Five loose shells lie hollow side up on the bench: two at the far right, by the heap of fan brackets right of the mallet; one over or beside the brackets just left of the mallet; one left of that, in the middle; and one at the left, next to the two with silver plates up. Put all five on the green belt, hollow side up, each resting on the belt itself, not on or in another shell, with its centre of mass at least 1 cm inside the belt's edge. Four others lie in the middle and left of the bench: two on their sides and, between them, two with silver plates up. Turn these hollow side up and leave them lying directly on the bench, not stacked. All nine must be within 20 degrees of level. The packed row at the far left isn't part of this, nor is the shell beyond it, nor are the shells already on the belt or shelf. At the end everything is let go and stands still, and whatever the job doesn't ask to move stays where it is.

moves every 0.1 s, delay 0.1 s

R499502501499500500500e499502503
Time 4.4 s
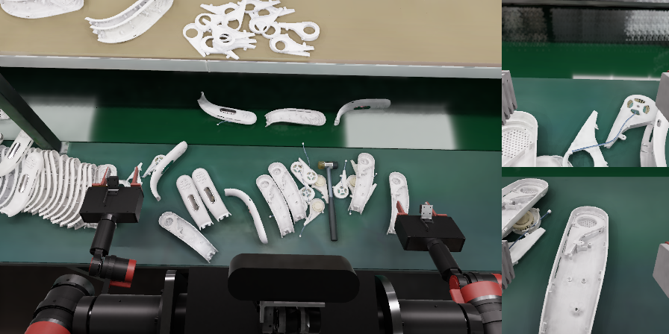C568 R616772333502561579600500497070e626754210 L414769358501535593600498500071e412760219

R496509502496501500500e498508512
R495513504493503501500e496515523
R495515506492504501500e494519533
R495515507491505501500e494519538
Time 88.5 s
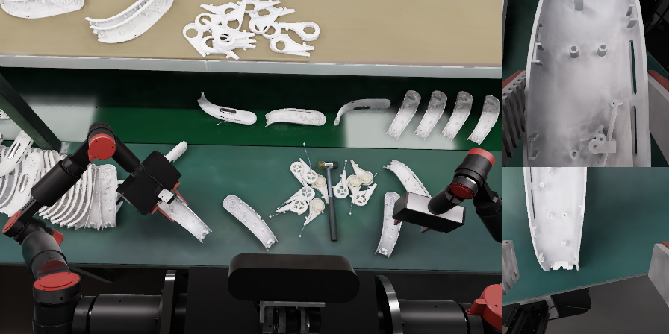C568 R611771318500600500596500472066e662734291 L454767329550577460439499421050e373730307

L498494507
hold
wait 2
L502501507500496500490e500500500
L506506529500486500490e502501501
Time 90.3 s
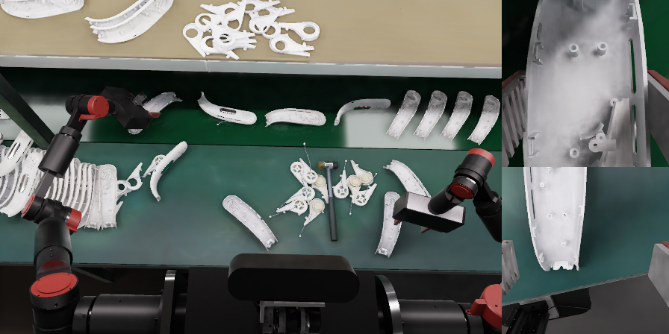C568 R611771318500600500596500472066e662734291 L425789419545578543568500427050e382728316

hold
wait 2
L500505501
L500512500
L500514500
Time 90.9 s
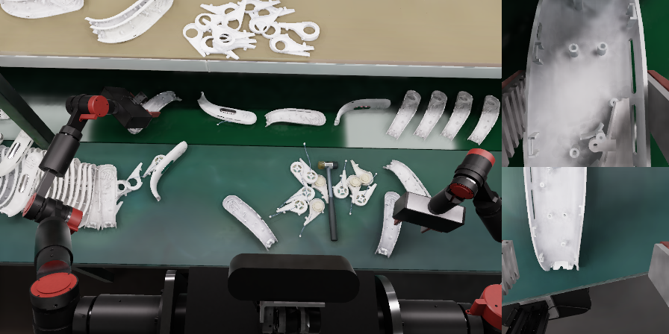C568 R611771318500600500596500472066e662734291 L425791419545578543569501427050e383728317

L500511500
L500506500
L500503500500500500517
L500501500500500500517
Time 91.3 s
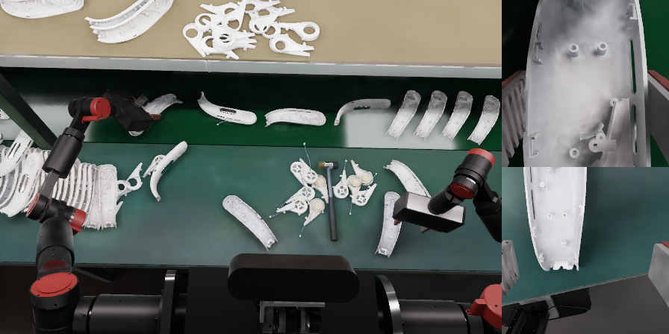C568 R611771318500600500596500472066e662734291 L425794419545578543569501427051e384729317

L500500500500500500514
hold
hold
hold
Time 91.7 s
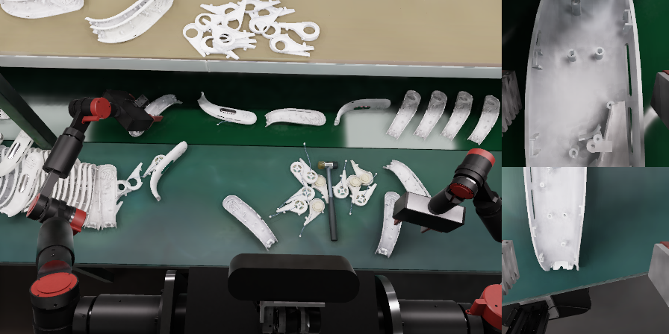C568 R611771318500600500596500472066e662734291 L425794419545578543569500427066e383729317

hold
L500480499
L500460500
L504453487
L509454472
L511464460
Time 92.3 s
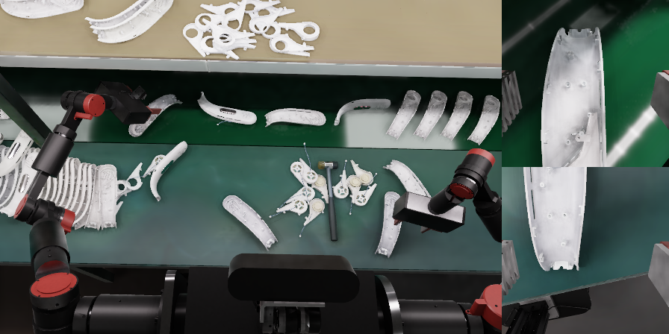C568 R611771318500600500596500472066e662734291 L427778416546577544569500428066e378726314

L512469456
L507486473
L500498493
hold
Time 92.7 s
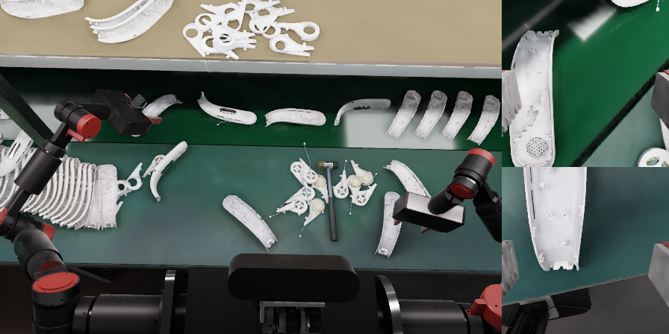C568 R611771318500600500596500472066e662734291 L431768403546577544569500428066e369726307

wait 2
L503502496e501502500
L509508487497500502500e506509499
L515516475493500504500e512516499
L519520466491500506500e517523498
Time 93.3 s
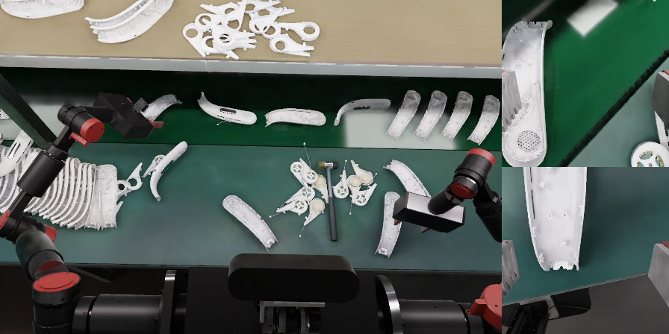C568 R611771318500600500596500472066e662734291 L432771399544580541569499428066e370729306

L518521460491497507500e521528495
L514518458491494508500e524531491
L507515458492491508500e527532489
L502509461494487507500e528532486
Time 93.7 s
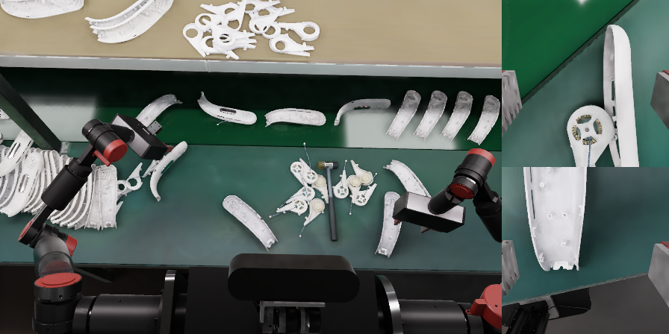C568 R611771318500600500596500472066e662734291 L438779382532589532574498433066e379740303

L497505463495484505500e527529484
L493502466496483504500e525525484
L491500471497484503500e522521486
L492499478498487501500e517515489
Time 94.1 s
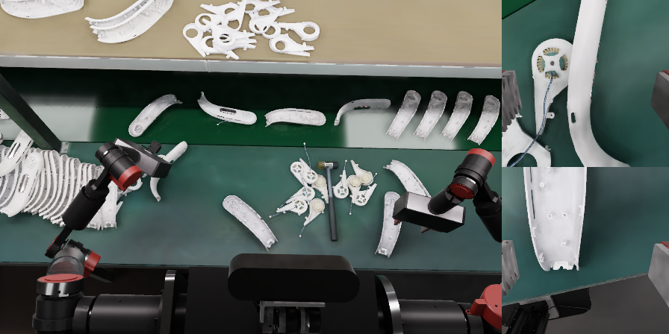C568 R611771318500600500596500472066e662734291 L436780367518593532588500452066e389751297

L495499486498492500500e510509493
L498500494e504503498
hold
hold
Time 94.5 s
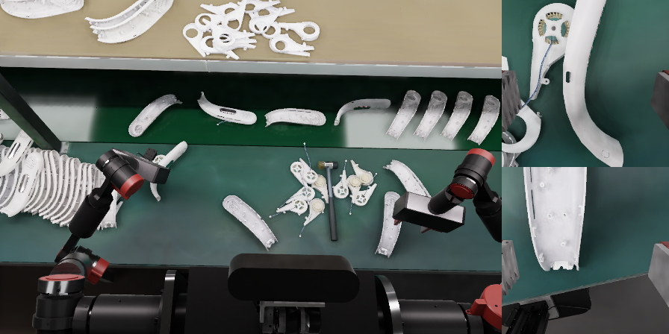C568 R611771318500600500596500472066e662734291 L434780362514594531592500461066e393755295

hold
hold
L499506499500500500490
L499512498500499500490
L499514498500498500495
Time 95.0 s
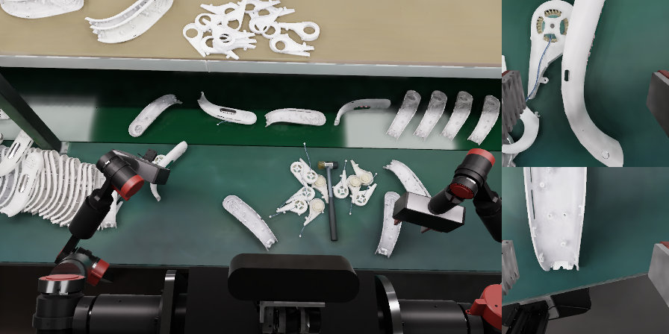C568 R611771318500600500596500472066e662734291 L434781362514594532592499461060e393755293

L500511498
L500511499
L500513500
L500514499
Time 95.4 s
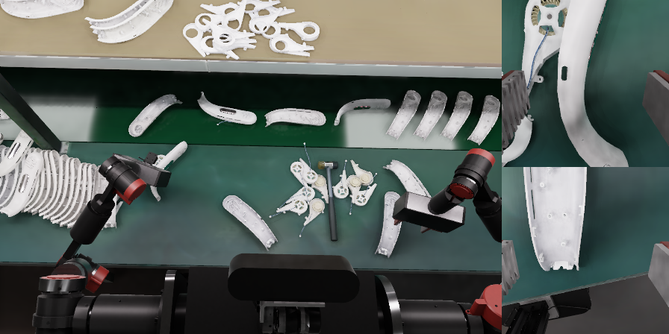C568 R611771318500600500596500472066e662734291 L434786362514594532593499463058e393757290

L500515499
L500515500
L500511500
L500505499500500500460
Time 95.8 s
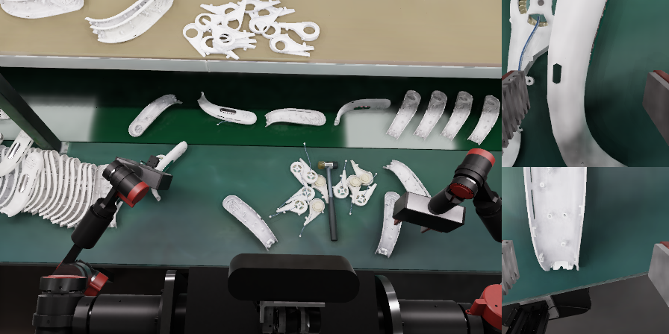C568 R611771318500600500596500472066e662734291 L434792362514594532593499463058e393758287

L500501500500500500460
L500500500500500500460
L500500500500500500465
L500500500500500500477
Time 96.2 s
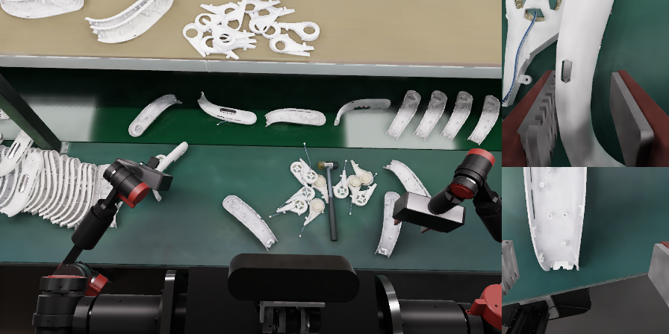C568 R611771318500600500596500472066e662734291 L434793361514594532593499463019e393759286

L500500500500500500487
L499500500500500500488
L500500500500500500488
L505496498
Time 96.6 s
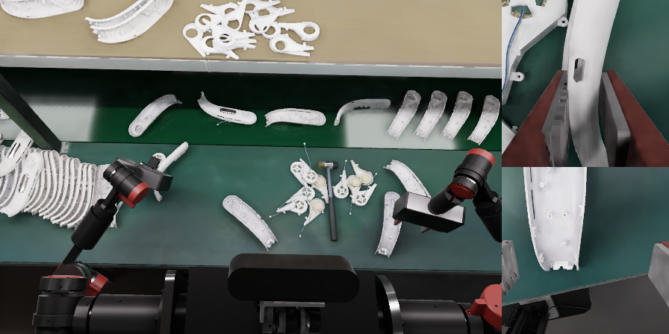C568 R611771318500600500596500472066e662734291 L434792361514594532593499462013e393759286

L509492496
L506475497
L502458500
L500472502
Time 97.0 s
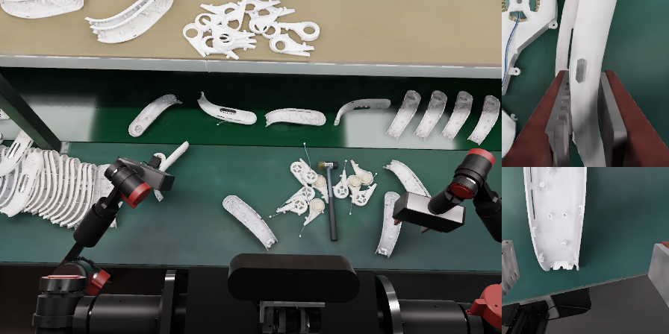C568 R611771318500600500596500472066e662734291 L436786360513594532593500463011e394758289

L500492501
hold
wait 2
L501501502501501501490e501500500
L504503509504504503490e501501498
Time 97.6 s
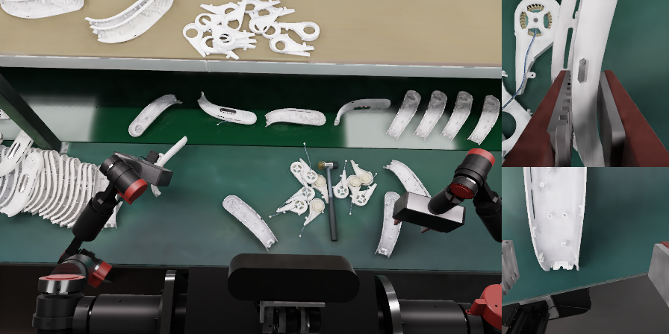C568 R611771318500600500596500471066e662734291 L436781361513594532593500463011e395756293

L508505517509509505490e501503496
L511507524513513507490e501505492
L515508528516517510490e502506491
L520506530519520513490e502506490
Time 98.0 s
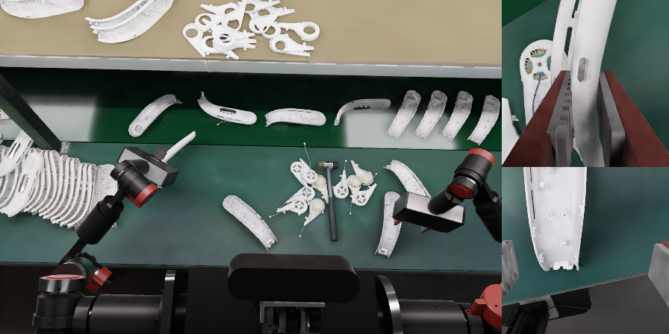C568 R611771318500600500596500471066e662734291 L440783369511589545585515450011e396757291

L526502529521524515490e503507489
L532498525523527517490e503507488
L539495519523528518491e503507487
L545493512523528519491e503506488
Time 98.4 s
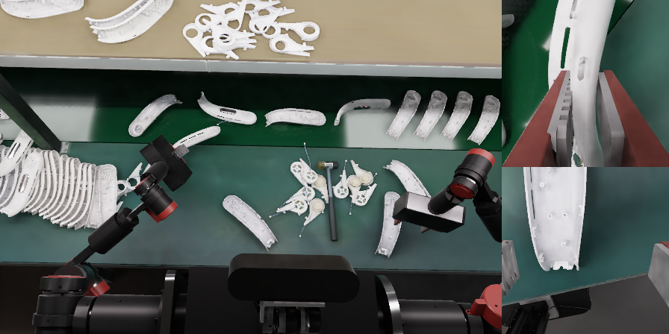C568 R611771318500600500596500471066e662734291 L453783380514573567555551434010e397760286

L548491505523528518491e502506488
L547491497520526516491e502505488
L542492492517521513491e502504491
L534493491513516510491e502503493
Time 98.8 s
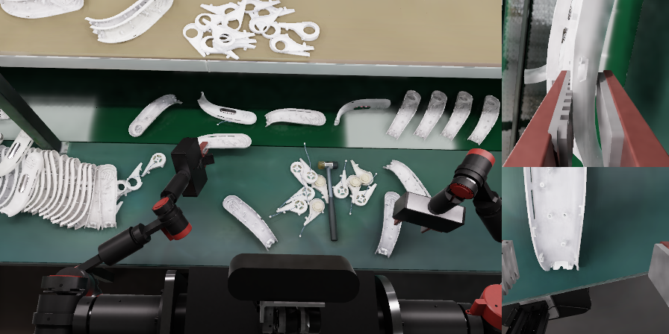C568 R611771318500600500596500471066e662734291 L472779381528553580513580442010e398762282

L520496493508510506491e501502496
L507498497503503502491e500501498
hold
hold
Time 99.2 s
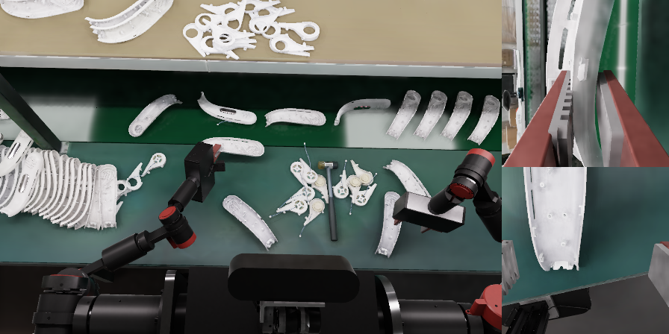C568 R611771318500600500596500471066e662734291 L480777379534547581500586450010e398763280

hold
hold
L500506500
L500512500
L501515500
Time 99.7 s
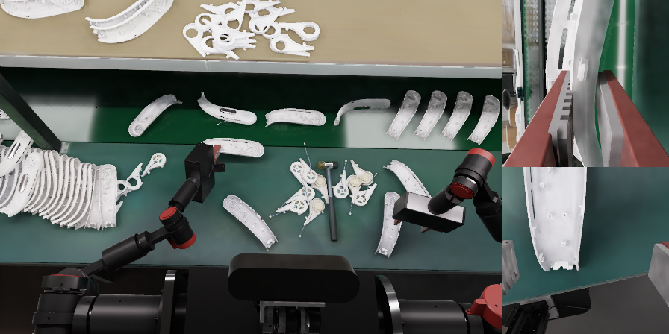C568 R611771318500600500596500471066e662734291 L480778379534547581500586450010e398763280

L500515500e510507484
L500514500e511508482
L501515499
L500514500
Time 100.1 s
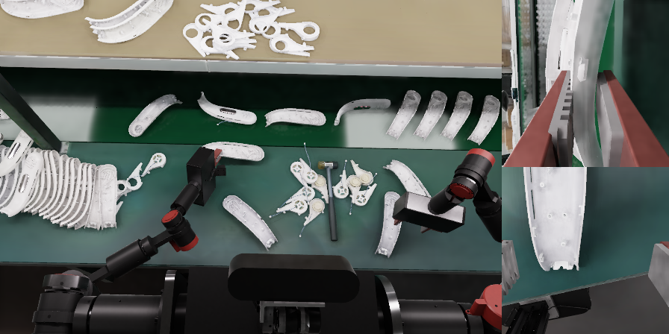C568 R611771318500600500596500471066e662734291 L480785378534548581499586450010e401765274

L500512499
L500508499
L500505500
L500503500500500500527e505502494
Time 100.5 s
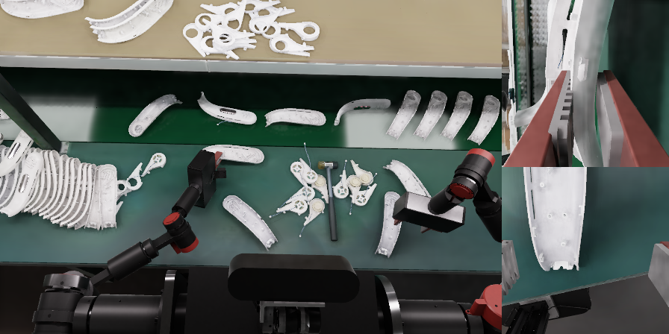C568 R611771318500600500596500471066e662734291 L480789378534548581499586450010e401766272

L500501500500500500527e505502494
L500500500500500500520
L500500500500500500508
hold
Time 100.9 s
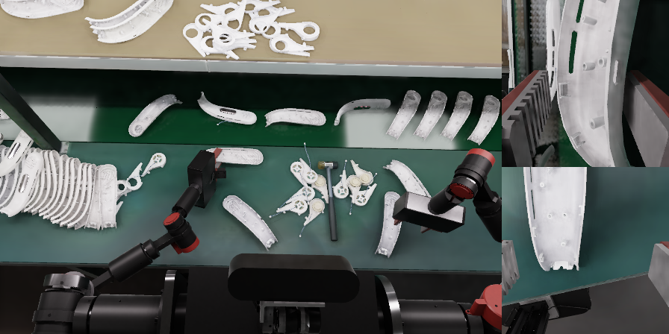C568 R611771318500600500596500471066e662734291 L480790378534548581499586450036e402767271

hold
hold
L493488482
L486476465
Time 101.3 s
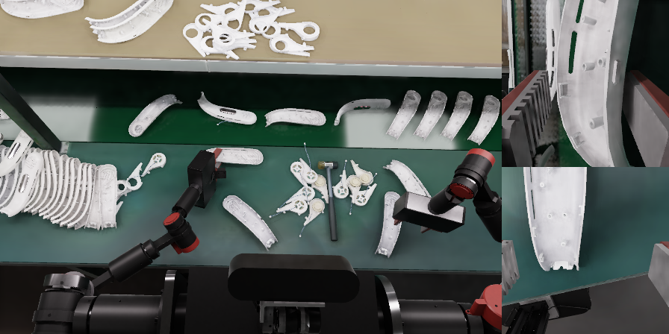C568 R611771318500600500596500471066e662734291 L479788377534547581500587450036e402766270

L490466476500500500534
L497458493500500500534
L500448500500500500525e517502517
L501444500500500500512e525502521
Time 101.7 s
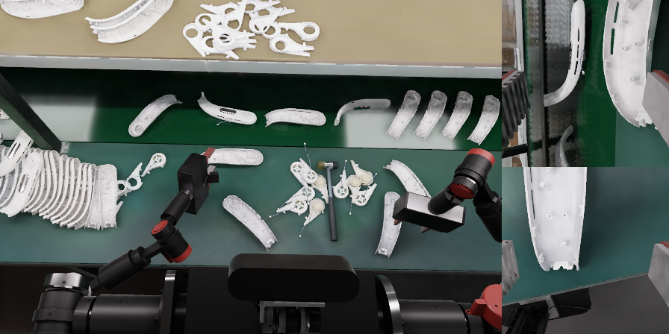C568 R611771318500600500596500471066e662734291 L476773370533547582499587450063e399766269

L502467500
L501491501
hold
hold
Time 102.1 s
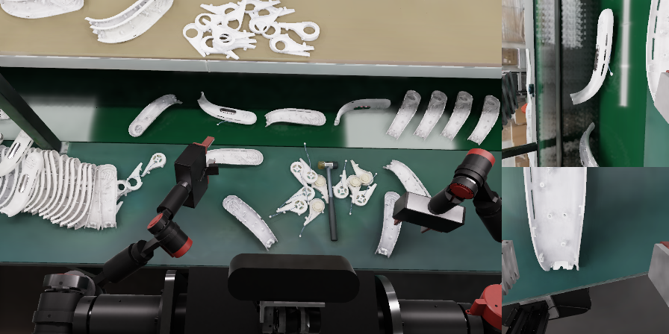C568 R611771318500600500596500471066e662734291 L476761370534547582500587451070e405767273

hold
hold
hold
hold
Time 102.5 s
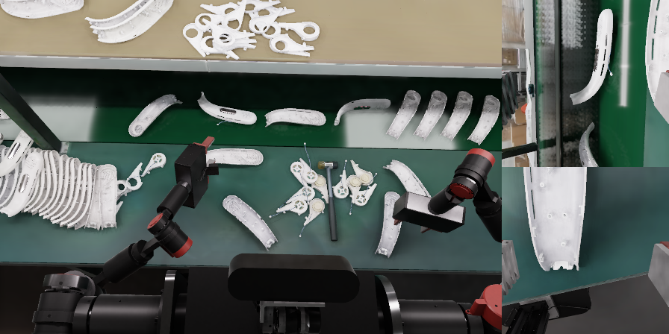C568 R611771318500600500596500471066e662734291 L476761370534547582500587450070e405767273

hold
hold
hold
hold
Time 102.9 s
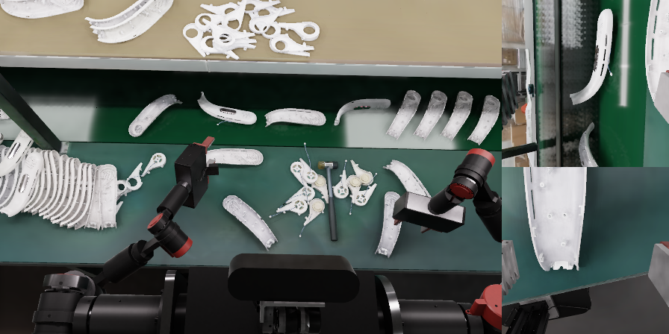C568 R611771318500600500596500471066e662734291 L476761370534547582500587450070e405767273

hold
hold
hold
hold
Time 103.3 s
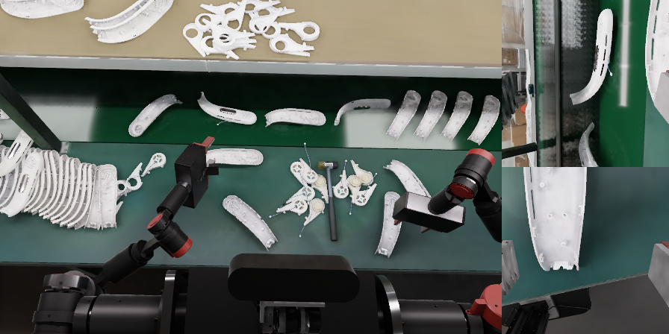C568 R611771318500600500596500471066e662734291 L476761370534547582500587450070e405767273

done
